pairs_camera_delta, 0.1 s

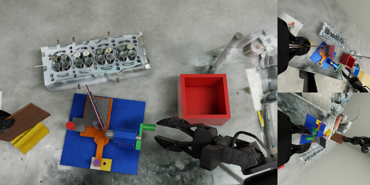R 62 109 836, -85 -18 50, 11 -98 -15, 37. L -344 75 762, 38 2 92, 55 79 -25, 5. Camera 993, 0 -32 -95

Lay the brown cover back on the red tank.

R: position x=-4 y=-21 z=-28 rotation rx=-0.1 ry=-12.1 rz=-1.2 grip=+2 | L: position x=+50 y=-22 z=-38 rotation rx=+7.2 ry=+7.0 rz=+13.5 grip=-5
